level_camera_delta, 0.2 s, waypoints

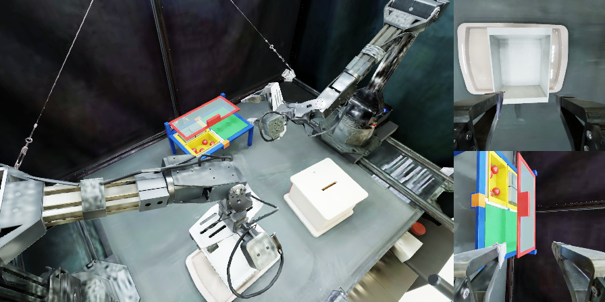R 61 481 572, -84 38 39, -27 -91 30, 60. L -9 525 205, -6 100 -6, -79 -8 -61, 60. Camera 681, 0 76 65, 100 0 0

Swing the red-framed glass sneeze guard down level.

done
